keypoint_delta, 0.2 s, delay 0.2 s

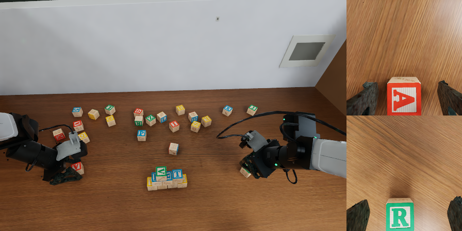R 248 504 323, -26 83 50, 82 -9 57, 65. L -309 548 308, 44 88 17, 41 -3 -91, 66. Camera 569, 1 70 72, 100 -1 0

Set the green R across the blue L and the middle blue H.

R501502499498502497506500501 L500499500502501498498499506
